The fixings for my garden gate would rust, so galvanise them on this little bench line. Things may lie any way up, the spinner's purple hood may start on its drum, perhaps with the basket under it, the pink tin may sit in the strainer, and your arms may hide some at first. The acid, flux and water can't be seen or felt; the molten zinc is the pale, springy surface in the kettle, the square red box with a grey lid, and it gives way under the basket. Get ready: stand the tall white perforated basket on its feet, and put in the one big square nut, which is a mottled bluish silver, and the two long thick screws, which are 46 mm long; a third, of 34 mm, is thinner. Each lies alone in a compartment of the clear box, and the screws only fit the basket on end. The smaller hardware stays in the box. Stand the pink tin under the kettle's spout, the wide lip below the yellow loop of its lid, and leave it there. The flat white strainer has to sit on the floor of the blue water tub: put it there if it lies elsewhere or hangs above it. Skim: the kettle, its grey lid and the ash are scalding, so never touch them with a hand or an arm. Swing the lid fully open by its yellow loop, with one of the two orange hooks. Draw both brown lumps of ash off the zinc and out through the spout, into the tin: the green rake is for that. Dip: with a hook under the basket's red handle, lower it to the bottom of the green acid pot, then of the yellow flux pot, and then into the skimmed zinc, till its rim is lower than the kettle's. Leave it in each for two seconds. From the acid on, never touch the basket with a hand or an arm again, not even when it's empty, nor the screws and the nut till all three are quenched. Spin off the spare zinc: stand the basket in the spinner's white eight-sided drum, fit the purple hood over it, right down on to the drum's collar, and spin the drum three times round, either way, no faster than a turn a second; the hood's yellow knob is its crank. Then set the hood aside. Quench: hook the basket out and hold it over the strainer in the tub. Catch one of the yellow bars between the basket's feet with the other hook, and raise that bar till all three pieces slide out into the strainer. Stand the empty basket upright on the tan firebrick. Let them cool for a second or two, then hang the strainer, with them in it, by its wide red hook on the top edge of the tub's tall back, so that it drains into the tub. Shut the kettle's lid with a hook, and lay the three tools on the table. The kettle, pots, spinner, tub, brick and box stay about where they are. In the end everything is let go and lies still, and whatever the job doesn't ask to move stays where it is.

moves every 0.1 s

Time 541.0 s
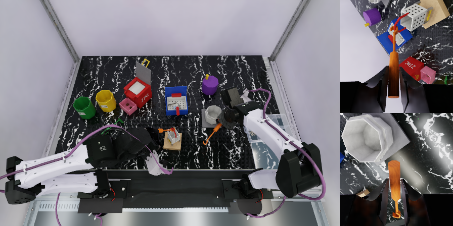C560 R556716363505591541575524439016 L487685338560565547444575466016

R513531465481506493490 L497512504500497503490
R512530467482506494490 L497511503500497503490
R512527468483506494490 L498510503500497502490
R511522471485505495490 L499506502
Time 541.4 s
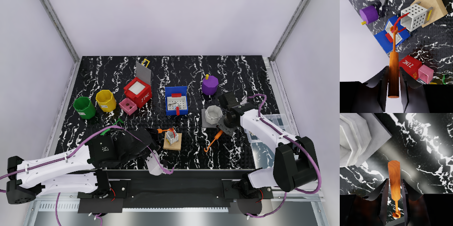C560 R558723358509595530574514434016 L487687339557566548443574465016

R510518474487505495490 L500503501
R509516476488505496490
R509514477489505496490
R509512479490504496490
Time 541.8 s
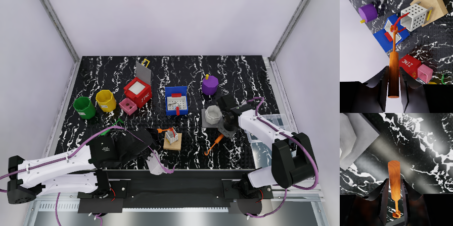C560 R559728355511597523573508432016 L486688339557566549444574464016

R509510480490504496490
R509509481490504496490
R508506484492504496490
R508503486494503496490
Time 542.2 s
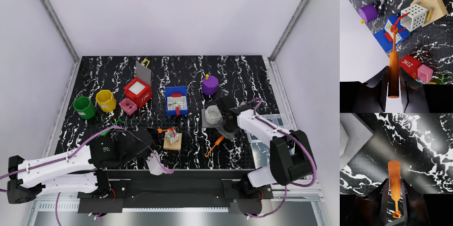C560 R559730354512597520573505432016 L487688339557566549444574464016

R508501486495503496490
R508501486495503496490
R508501486495503496490
R508500487495503496490
R508500487495503496490
R508500487495503496490
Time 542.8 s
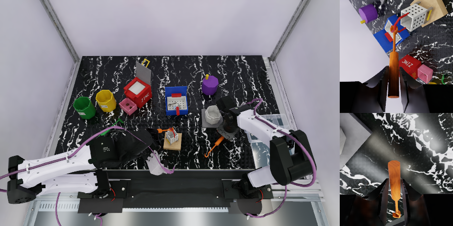C560 R559730353512597519572504431016 L487688339557566549443574465016

R508500489496502497490
R507500492497502497490
R505499496
R502499499
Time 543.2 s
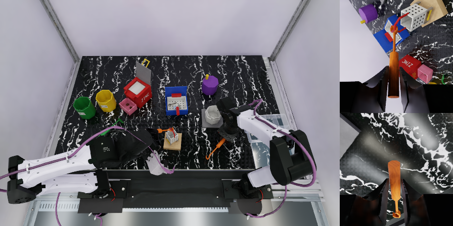C560 R561731350515598515571500429016 L487688339557566549443574465016

hold
R500498502
R499498503
R499498502
R499499502
R499499502
R499499502
R499499502
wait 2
L502501501499501501490
L503502501499500502490
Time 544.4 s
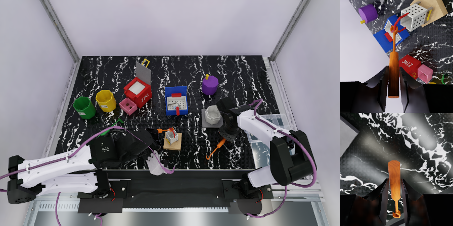C560 R561730350516598515571500429016 L487688339556567549443574464016

L504502502
L505499502
L505496504500500501490
L506496506500499501490
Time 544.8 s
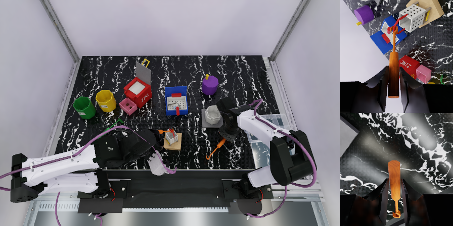C560 R561730350516598515571500429016 L487690339554569548441572464016

L506497506499499502490
L506497505
L505497505500499501490
L505498504499499501490
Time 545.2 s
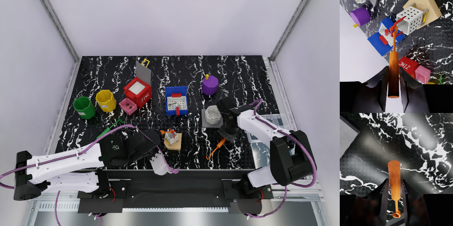C560 R561730350516598515571500429016 L489693340551572547438569463016

L504497504
L504496504500499501490
L503495504
L503495504500499500490
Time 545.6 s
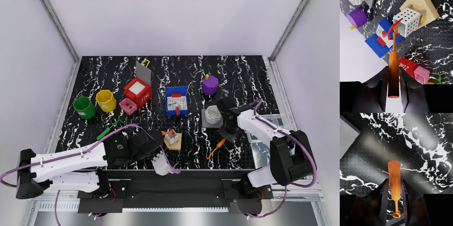C560 R561730351516598516571500429016 L490695340549574546436566462016

L503495504
L502495503500500500490
L501495502
L501494501
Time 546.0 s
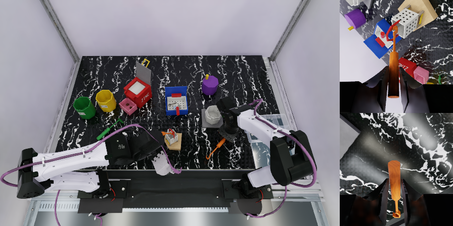C560 R561730351516598516571500429016 L490696340548575546435566462016

L501494501
L501493502
L500493502
L500494502
L501494501
L500494501
L500495501
L499498501
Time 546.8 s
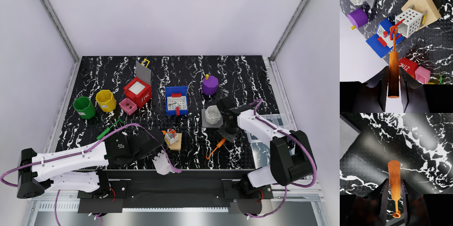C560 R561730351516598516571500429016 L490694341549574546436567462016

hold
L498501500
L498501499
hold
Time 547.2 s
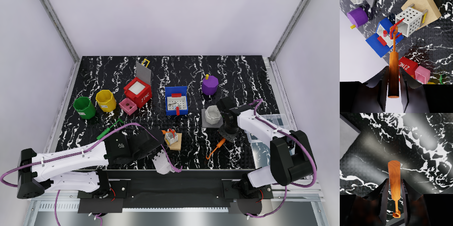C560 R561730351516598516571500429016 L490694341549574547436567461016

hold
hold
hold
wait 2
L498499497
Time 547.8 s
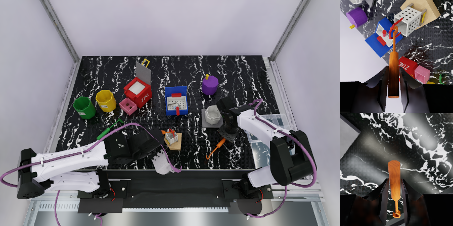C560 R561730351516598516571500429016 L490694341549574547436566461016

L494499495500501501490
L493499493499502502490
L492500493499502502490
L493502493499502503490
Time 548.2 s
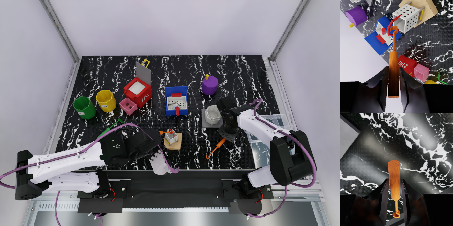C560 R561730351516598516571500429016 L487693340548574546436566461016

L494502493499502503490
L494502493499502503490
L494502493499502503490
L497501496
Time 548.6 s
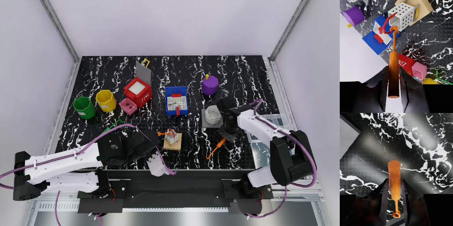C560 R561730351516598516571500429016 L485693339547575546434565461016

L499502498
L501502499
L502501499
L502501498
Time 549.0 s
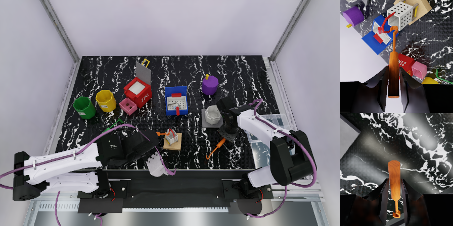C560 R561730351516598516571500429016 L485693339547576545433564462016

L503501498
L502502499
L502502499
L502502499
L501502499
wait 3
R498509502501499501490 L497498497501500497490
R497518504502499502490 L493496494501501495490
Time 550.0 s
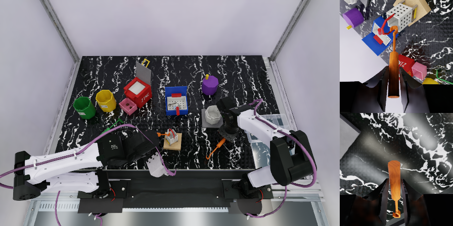C560 R561730351515598516571501429016 L485693338548576545433564463016

R498522501501499501490 L487489492503501491490
R500526496498499500490 L482486491503501488490
R502519494 L480482495503502489490
R502512496 L481477499503503490490
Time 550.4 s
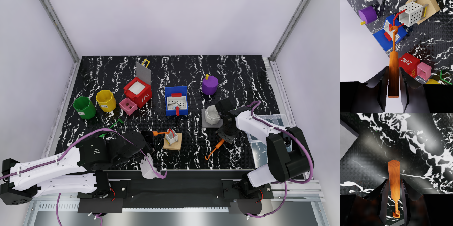C560 R561734351515598516571500430016 L482685335559566546442575467016

R502508497500500500524 L485478513502501496490
R502507496500501500524 L488476525501499500490
R502507495499501499522 L494480523
R502507495 L497482526500498502490
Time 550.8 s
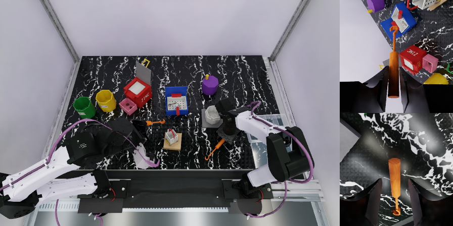C560 R561735352514598516572501430038 L477676342559563550446578467016

R503507495 L496488527499498503490
R503506495 L494485532498495503490
R502505497 L490481539499492502490
R501502499 L491482538499492502490
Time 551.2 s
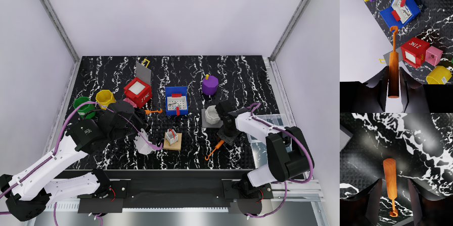C560 R561736350515598515572500430038 L475672352554566553446575462016

L489486537498491502490
L487485538499491502490
L488486539498490502490
L488488539498491502490
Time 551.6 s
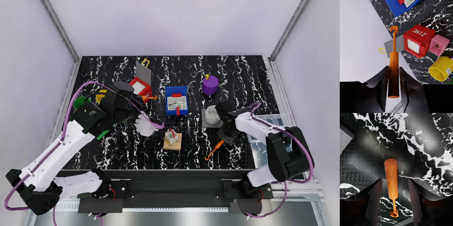C560 R561736350515598515572500430038 L472667364546568558449573455016

L488489540497491502490
L487490540497491502490
L488491537497492502490
L488492538497492502490
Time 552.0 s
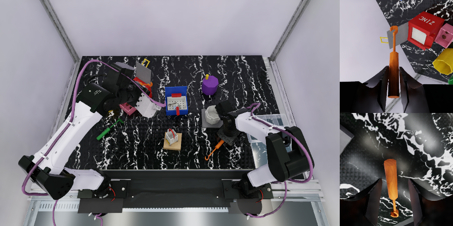C560 R561736350515598515571500430038 L469663378538570561452571448016

L487494538496491502490
L487494536496491502490
L486495538497491501490
L485495538497490501490
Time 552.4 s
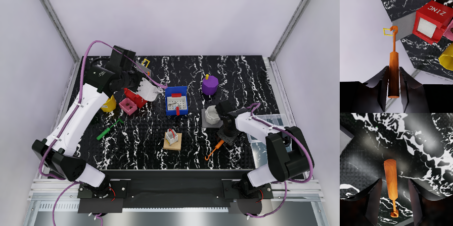C560 R561736350515598515571500430038 L466660392531572562456569442016

L483494541498488501490
L487496529498491500490
L487503525498491500490
L485508520497491500490
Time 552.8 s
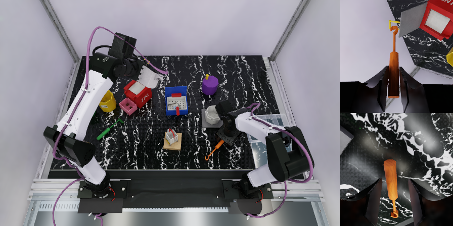C560 R561736350515598515571500430038 L465659402527573563459568439016

L485507523498490500490
L486506521499491500490
L489510515499492500490
L490511510499494500490
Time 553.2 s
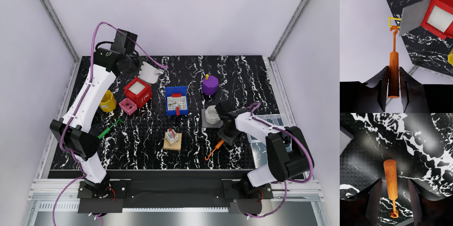C560 R561736350515598515571500430038 L463661407524574563461566436016

L492510508500494499490
L492511509500495499490
L493515510500495500490
L493516509499495500490
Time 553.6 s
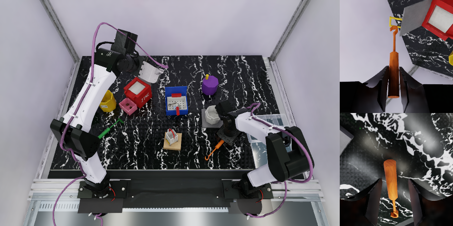C560 R561736350515598515571500430038 L463662408524574563462567436016

L494512507499496500490
L495506504500497500490
L494505503500497499490
L494504503500497499490
L494504503500497499490
L494505503500497500490
L494504503500497499490
L494504503500497499490
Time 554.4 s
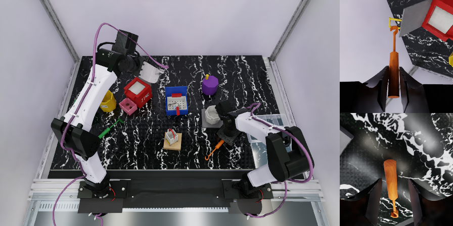C560 R561736350515598515571500430038 L463663409523574563462567436016

L494505503500497500490
L495504502
L497501500
L499499500
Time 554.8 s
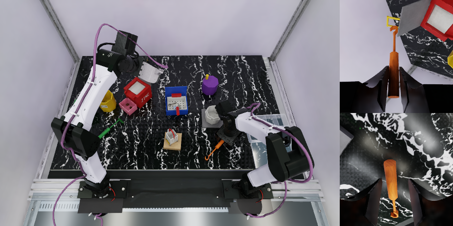C560 R561736350515598515571500430038 L462664410522574563463567435016

hold
hold
hold
R499491498
R499481496499500500500
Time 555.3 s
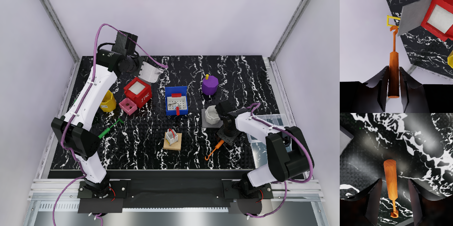C560 R561736350516598514571499430038 L462664410522574564464567435016

R498473494499500500500
R497466495499500500500
R493459501503500502500
R492456504505500502500
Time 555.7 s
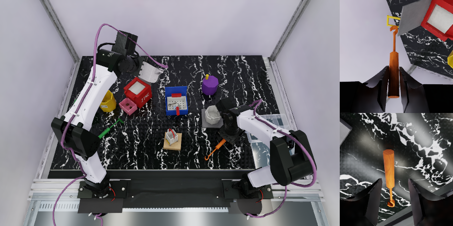C560 R562730348517598512571497430038 L462664410522574564464567435016

R482457514510498505500
R473458524516497508500
R463465529520495511500
R458470531521494513500
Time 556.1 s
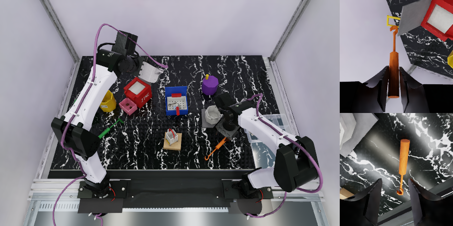C560 R557721351512597521573505432038 L462664410522574564464567435016

R464476528518496512500
R460478531520495514500
R456479533522494515500
R448478536525493517500
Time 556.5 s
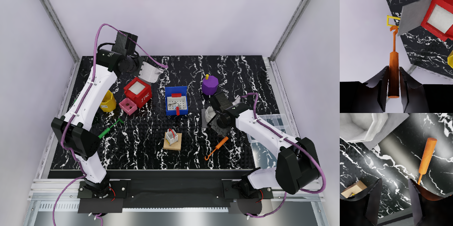C560 R549719357505594533576518437038 L462664410522574564464567435016

R446478537527492517500
R446478537527492517500
R446477538528492517500
R446474540528492517500
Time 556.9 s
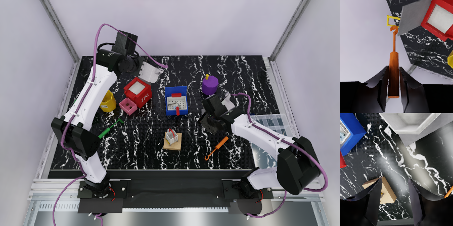C560 R534717364488584552578541452038 L462664410522574564464567435016

R447473539528492517500
R458476532523494514500
R462477528521494513500
R465476525520494511500
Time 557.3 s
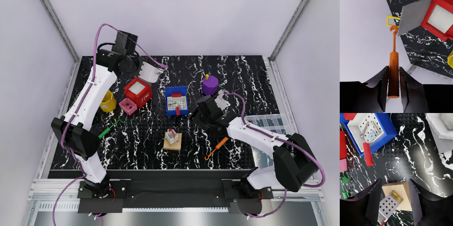C560 R524715371477573564575555463038 L462664410522574564464567435016

R466477524519493511500
R469479520517494509500
R474484516514494507500
R477487512512494506500
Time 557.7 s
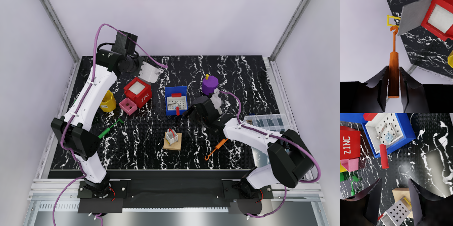C560 R518714374471566570573562471038 L462664410522574564464567435016

R480489510510494504500
R482492508509494504500
R482491507509494503500
R481491507509494504500
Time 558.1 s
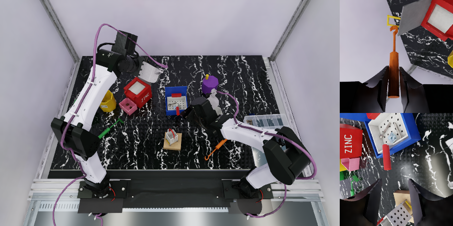C560 R516716375469564570573563475038 L462664410522574564464567435016

R483490506508495503500
R485488506507496504500
R488485506507497505500
R489484506507497505500
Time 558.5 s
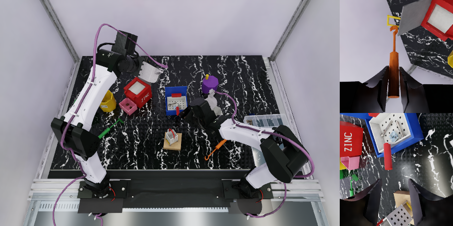C560 R515716375468564570574563476038 L462664410522574564464567435016

R489484505507497505500
R490485505506497504500
R490486504506497504500
R490486504506497504500
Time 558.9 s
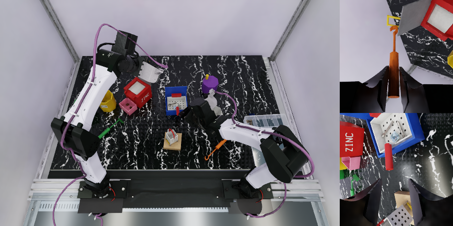C560 R514716376468563571573564477038 L462664410522574564464567435016

R490486504506497504500
R491486504505497504500
R492489503504498503500
R495492501503498502500
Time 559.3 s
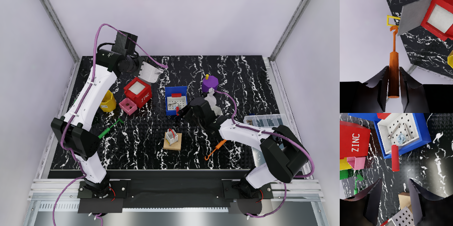C560 R513714377466560573572566480038 L462664410522574564464567435016

R496494500
R498496500
R499498500
hold
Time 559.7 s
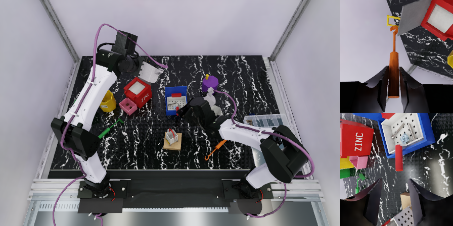C560 R512713377464558573572567482038 L462664410522574564464567435016

hold
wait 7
R496500510502501502500
R492502521504501503500
R489508526504500503500
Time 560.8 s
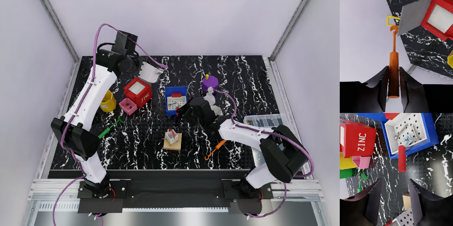C560 R511713378463556574571568483038 L462664410522574564464567435016

R486516527
R490512522
R492508520502500501500
R493505518
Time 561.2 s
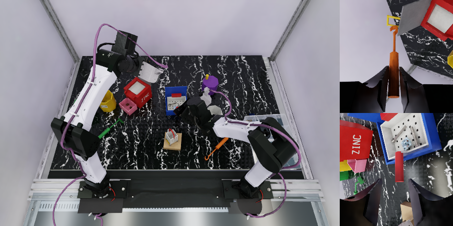C560 R508718382463557573571568484038 L462664410522574564464567435016

R494506518501501501500
R495510516
R496510514
R496508514
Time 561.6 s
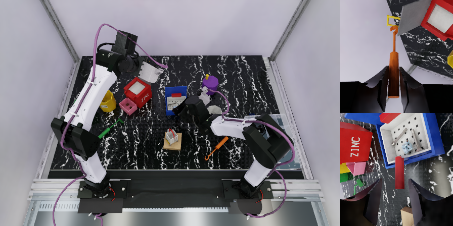C560 R507721384463557573571568484038 L462664410522574564464567435016

R497506514
R498506511500501500500
R500506507
R500506505499501499500
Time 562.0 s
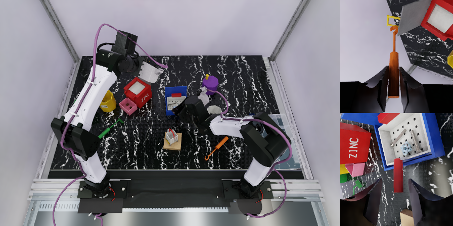C560 R507722385463557573571568483038 L462664410522574564464567435016

R500506504
R501506504
R501506504
R501507504
R501507504
R501506504
R501506504
R500504504
R500500504
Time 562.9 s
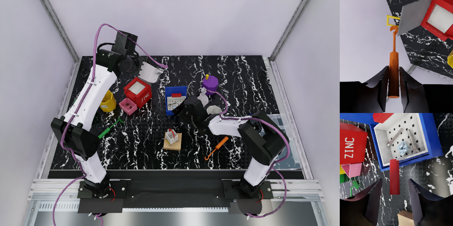C560 R507724385463558572572567482038 L462664410522574564464567435016

R500498504
R501497503
R501499502
hold
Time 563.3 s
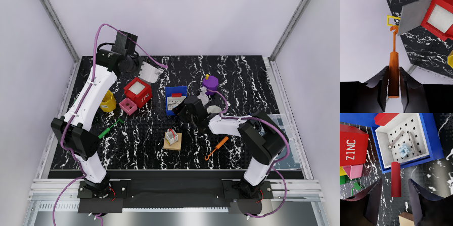C560 R507724386463558573572567482038 L462664410522574564464567435016

hold
hold
R500500500501500500462
R500500500501500500462
R500500500501500500474
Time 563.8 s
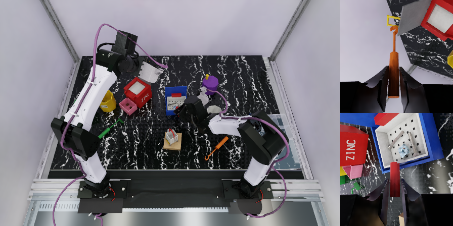C560 R507724386464558573572567482014 L462664410522574564464567435016

R500500500501500500487
R500500500501500500487
R500500500501500500487
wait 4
R500494499
R500489498
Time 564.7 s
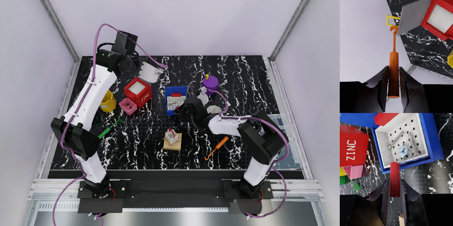C560 R507724386464558573572567483014 L462664410522574564464567435016

R498486496
R497483495
R498478496500499500490
R498474496500498500490
R498470498
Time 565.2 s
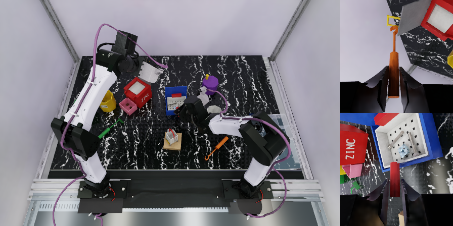C560 R507723385464559573573566482014 L462664410522574564464567435016

R498467499500497500490
R498464499
R497462498
R497461497501498502490
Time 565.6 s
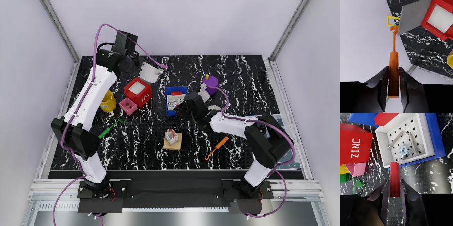C560 R507718385464560572574565483014 L462664410522574564464567435016

R497461496
R497463496
R497464497
R498470501
